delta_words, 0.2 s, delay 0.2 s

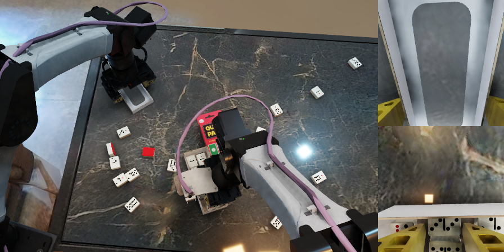R 40 706 127, -37 92 -12, -31 0 95, 34. L -151 715 391, -1 100 -1, 83 1 55, 70. Camera 729, 0 93 37, 100 0 0

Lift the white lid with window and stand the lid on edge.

R right 0 tipaway 0 L up 2 near 1 tipaway 0 close 9
